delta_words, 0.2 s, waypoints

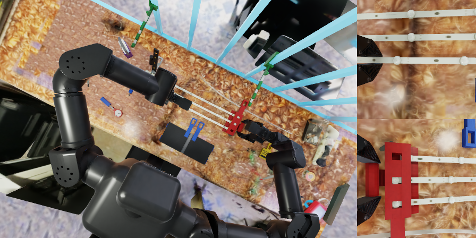R 358 981 -67, -31 94 16, 45 0 89, 56. L -61 965 98, -1 100 1, -45 0 -89, 11. Camera 996, 0 100 -2, 100 0 0

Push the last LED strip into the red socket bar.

R tipaway 0 close 42 L right 4 up 1 near 2 tipaway 0 close 11
